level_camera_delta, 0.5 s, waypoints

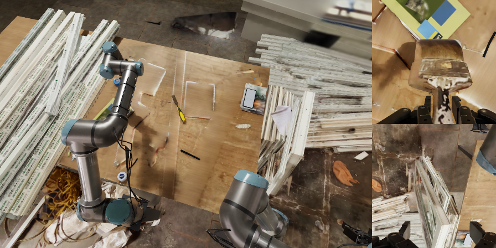R 641 836 -35, 12 88 47, -97 0 25, 88. L -367 1073 807, 13 99 -2, -19 5 98, 35. Camera 1358, 0 90 43, 100 0 0

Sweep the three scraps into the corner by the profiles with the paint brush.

R500500500500500500501 L704518558517484503465
